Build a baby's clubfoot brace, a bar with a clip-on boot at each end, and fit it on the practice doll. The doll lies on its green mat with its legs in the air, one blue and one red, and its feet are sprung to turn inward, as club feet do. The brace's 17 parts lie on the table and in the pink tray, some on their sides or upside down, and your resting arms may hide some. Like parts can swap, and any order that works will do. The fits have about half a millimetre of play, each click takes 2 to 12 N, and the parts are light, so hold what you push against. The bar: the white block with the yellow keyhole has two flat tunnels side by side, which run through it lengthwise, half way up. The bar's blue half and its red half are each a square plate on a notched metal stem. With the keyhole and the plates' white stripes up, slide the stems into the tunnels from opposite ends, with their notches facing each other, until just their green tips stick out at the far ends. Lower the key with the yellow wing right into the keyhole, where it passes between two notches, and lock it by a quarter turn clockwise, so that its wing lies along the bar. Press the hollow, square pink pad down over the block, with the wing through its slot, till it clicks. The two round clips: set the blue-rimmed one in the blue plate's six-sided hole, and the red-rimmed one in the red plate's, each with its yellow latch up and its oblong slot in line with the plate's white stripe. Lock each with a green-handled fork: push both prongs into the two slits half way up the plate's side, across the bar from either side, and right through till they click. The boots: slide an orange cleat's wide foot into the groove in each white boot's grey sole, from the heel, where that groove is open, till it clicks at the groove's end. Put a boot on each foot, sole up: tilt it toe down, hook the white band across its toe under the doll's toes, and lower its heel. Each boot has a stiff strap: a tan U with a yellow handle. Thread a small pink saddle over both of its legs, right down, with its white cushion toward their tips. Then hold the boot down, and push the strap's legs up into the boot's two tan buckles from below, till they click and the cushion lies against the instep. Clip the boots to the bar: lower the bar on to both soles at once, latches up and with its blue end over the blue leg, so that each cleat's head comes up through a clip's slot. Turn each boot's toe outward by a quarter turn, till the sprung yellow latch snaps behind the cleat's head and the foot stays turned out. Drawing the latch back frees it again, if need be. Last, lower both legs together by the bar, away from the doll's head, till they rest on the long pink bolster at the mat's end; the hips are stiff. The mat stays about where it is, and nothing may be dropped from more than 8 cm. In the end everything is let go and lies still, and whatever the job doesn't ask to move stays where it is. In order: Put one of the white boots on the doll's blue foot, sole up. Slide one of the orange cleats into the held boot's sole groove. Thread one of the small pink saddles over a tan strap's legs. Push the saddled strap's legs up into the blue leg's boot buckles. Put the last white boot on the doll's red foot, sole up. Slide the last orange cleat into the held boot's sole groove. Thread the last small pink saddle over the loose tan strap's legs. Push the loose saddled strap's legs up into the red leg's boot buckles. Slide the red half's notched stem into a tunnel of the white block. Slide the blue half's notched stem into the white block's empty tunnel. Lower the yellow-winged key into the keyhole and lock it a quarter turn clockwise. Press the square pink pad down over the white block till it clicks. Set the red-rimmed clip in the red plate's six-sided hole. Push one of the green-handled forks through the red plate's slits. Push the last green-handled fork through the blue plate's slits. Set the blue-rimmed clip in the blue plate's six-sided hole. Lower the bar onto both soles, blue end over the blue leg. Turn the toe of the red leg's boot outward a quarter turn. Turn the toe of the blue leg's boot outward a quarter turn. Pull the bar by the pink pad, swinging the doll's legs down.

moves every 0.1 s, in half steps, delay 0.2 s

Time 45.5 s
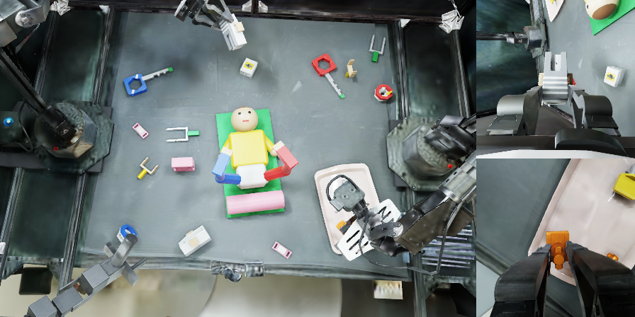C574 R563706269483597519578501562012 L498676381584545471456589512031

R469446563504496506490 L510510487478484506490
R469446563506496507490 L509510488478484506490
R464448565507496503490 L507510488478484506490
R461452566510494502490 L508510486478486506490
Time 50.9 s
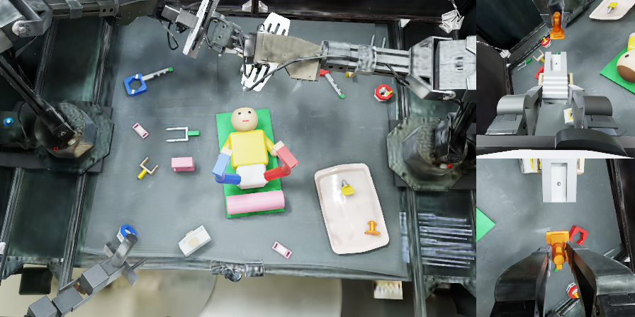C574 R519679361514587548540451577012 L503688375587548487460551424031

R503502510
R496502511
R488504515501504496490
R490502513
R492502514
R490500515
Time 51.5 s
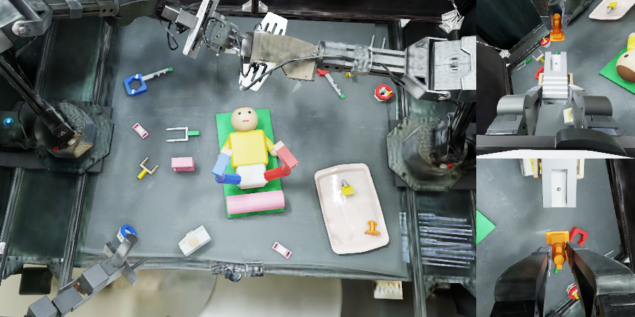C574 R518680361515587548540451577012 L503688375587548487460551424031

R490502515503504499490
R490502515503506499490
R490502515503506497490
R492502516503506497490
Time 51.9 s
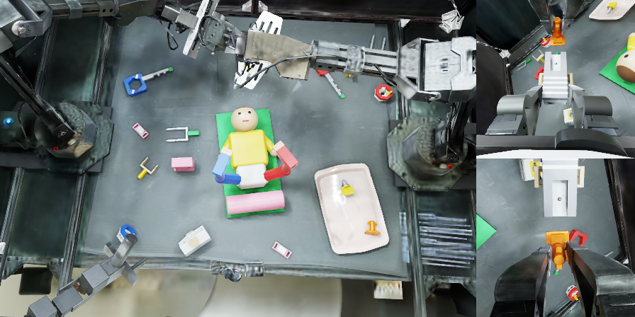C574 R515680363515586548540450577012 L503688375587548487460551424031

R495502513
R498498510
R501498509
R503500508
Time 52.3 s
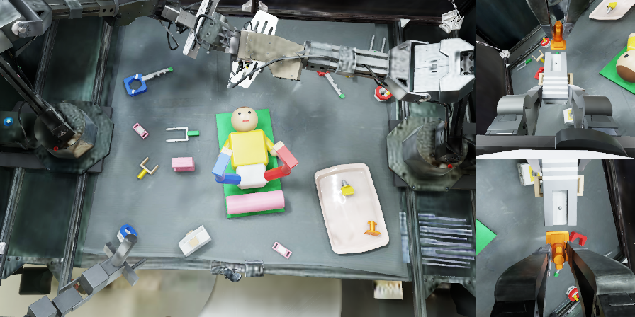C574 R514680363517586549541449576012 L503688375587548487460551424031

R503500508
R503500508
R503500508
R503500508
R503500510
R503500508
R503500508
R503500508
R503500508
R503500508
R502500507
R502498505
hold
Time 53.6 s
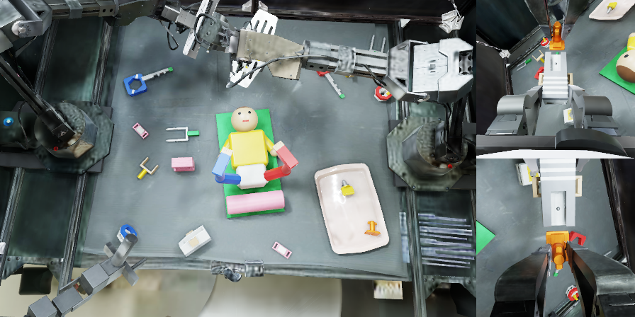C574 R514680364517585549541449575012 L503688375587548487460551424031

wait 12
R497500501499498502490
R496502500
R495502502499498504490
R495502502
R495502502498498506490
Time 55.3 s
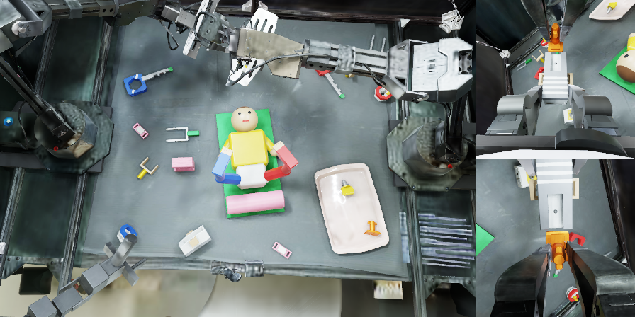C574 R514680365517585549542449575012 L503688375587548487460551424031

R495502502498498506490
R497500503
hold
R503498497
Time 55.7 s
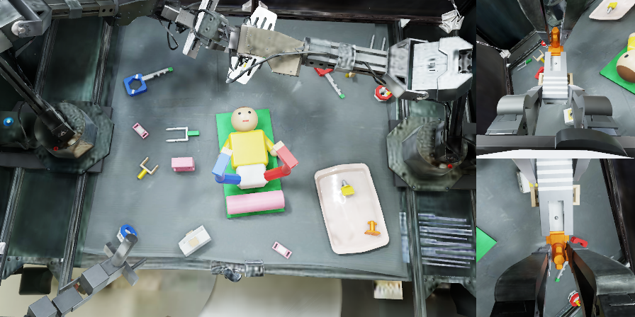C574 R512680366514586549543450576012 L503688375587548487460551424031

R501498496
R497500501
R493500502
R493500502
R492500505
R487502506
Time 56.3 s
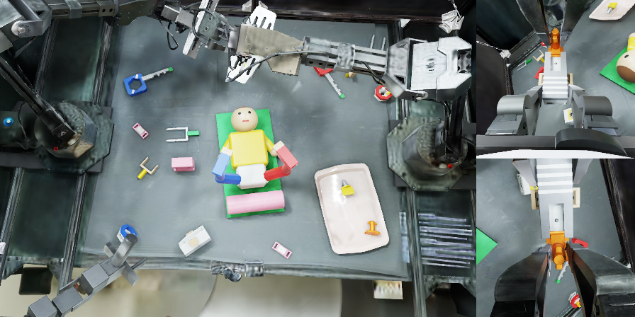C574 R512681366514586549543451575012 L503688375587548487460551424031

R490502505
R493500502
hold
hold
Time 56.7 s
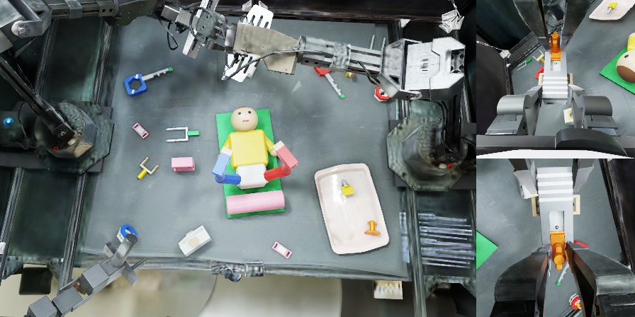C574 R510681367514586548543451576012 L503688375587548487460551424031

hold
hold
R492498503 L503508499501498503490
R484500509498498499490 L503514499500498504490
R481504510 L503514497
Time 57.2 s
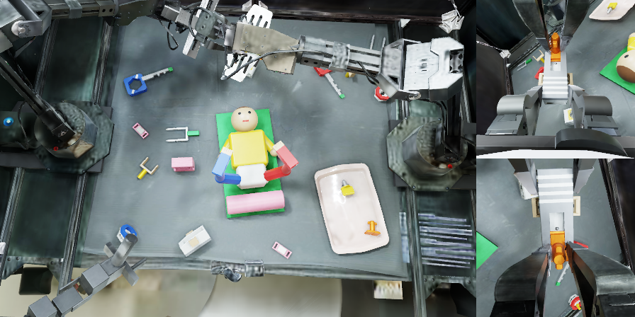C574 R510681367514586548543451576012 L503688375587548487460551424031

R480500507 L502510494
R481498505500498500490 L503510493
R481498505 L502510494
R483496506 L502510494
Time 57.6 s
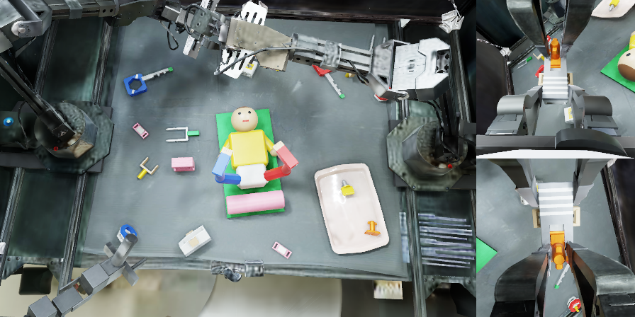C574 R508682370515587548542451576012 L503688376586549488461551424031

R484498507 L502508494
R486496503 L502508494
R487496499 L503508493
R490496498 L504508489
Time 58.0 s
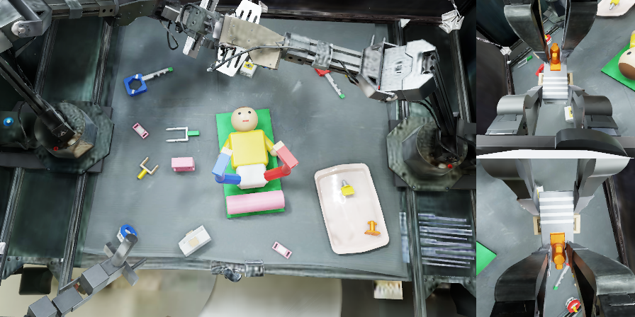C574 R506682371517587547541450577012 L503688376586550489461552424031

R490494498 L507508488
R491496496 L505508487
R491496496 L507508488
R491494496 L505508487
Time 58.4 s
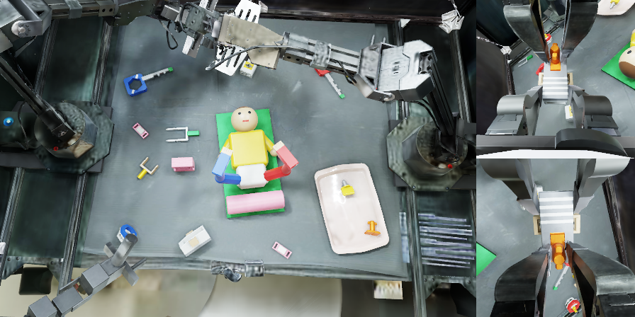C574 R506682371517587547541450577012 L503688377586550489461552424031

R491494496 L505508487
R493496497 L505506487
R492496499 L505508487
R491496496 L505508487
R491494496 L504508489
R491494496 L504506489
R491494496 L504506489
R491494496 L504504489
R496498499499500502540 L504504489
R501500503500500500540 L505504487
R504500500501500498540 L504504491
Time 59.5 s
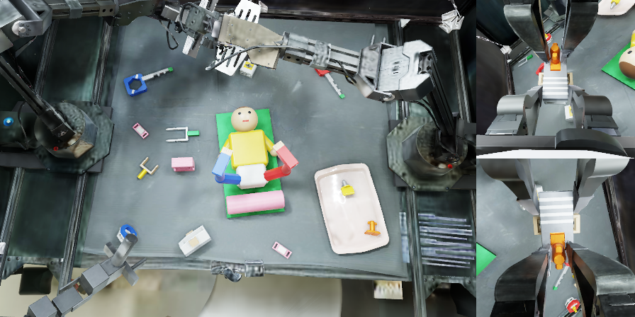C574 R506682371517587547541450576016 L503689377586550489461551423031

R505502498499500497530 L496502505
R505504498499500497516 L493504512
R503504497499500497506 L494504510
R499482487 L496502511
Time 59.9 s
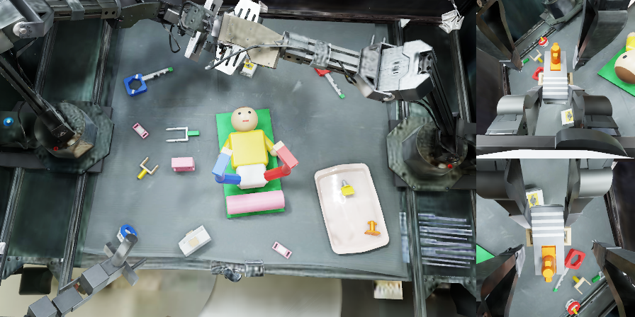C574 R505682372516586548541450576066 L504689374586550487459551424031

R492456476 L495502513
R485450451501504503500 L494502510
R480454430503508508500 L494502510
R484472436502506505500 L496500511
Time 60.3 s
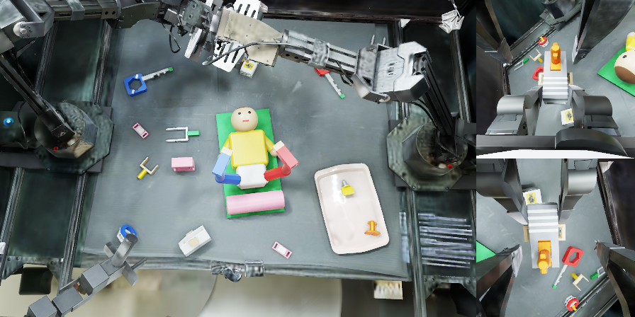C574 R505677371516587547543451576069 L504689374586550487459551424031

R483490429503510510500 L496502511
R482498426504518517500 L494502510
R485500434505516515500 L495500513
R486500421505514515500 L495500513
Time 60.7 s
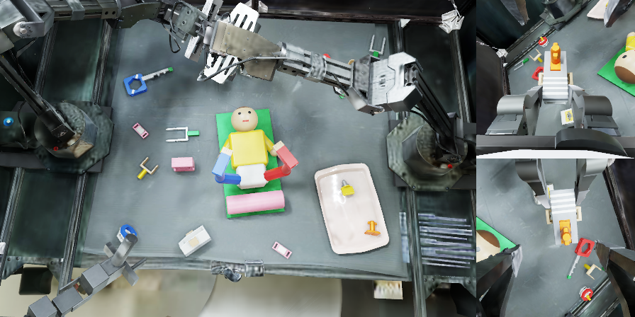C574 R501672360513587548551452571069 L504689374586550487459551424031

R487498418503516519500 L496500511
R490492425503516519500 L496502511
R496484428502514518500 L506476496503508497490
R498484428502516518500 L518452481508518495490
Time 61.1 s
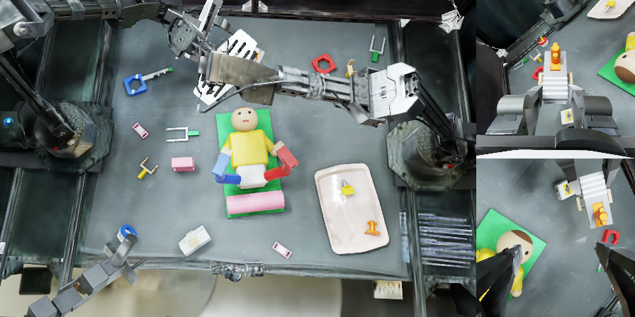C574 R497674348509586549564457563069 L504689374586550487459551424031

R499484426503516520500 L525434473512524492490
R500486423501516520500 L526424467516526491490
R502484419501516520500 L525416465518526492490
R503484422501516520500 L519416467518524492490
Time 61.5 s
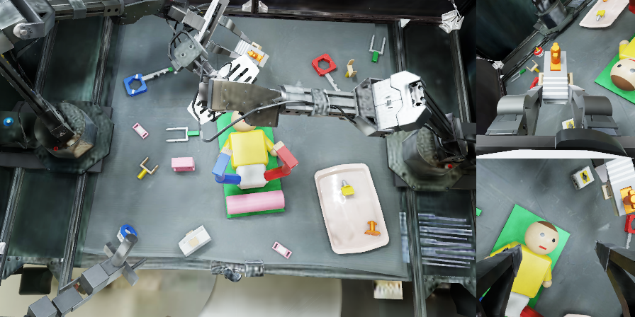C574 R495674337504587550576465555069 L507684369585549479452553430031

R505486420501516520500 L515418463519526495490
R509484417500518522500 L512420459519528495490
R509486426499516519500 L509426465517524496490
R512486425498516521500 L502440462513526499490
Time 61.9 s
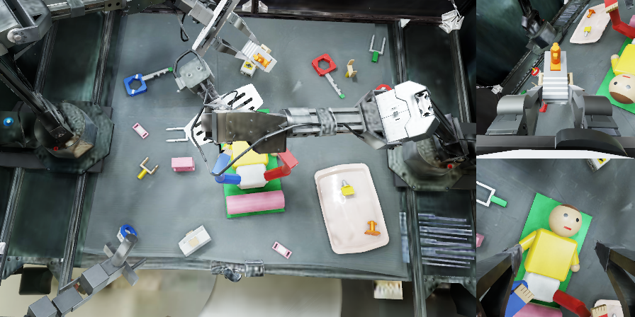C574 R493674324499587550586475545069 L511673360581549469442559444031

R516486420498518521500 L497454458511528504490
R515486429497514518500 L496466466507524503490
R518488426497514518500 L493482467504524506490
R522486423496518522500 L491498469500526511490
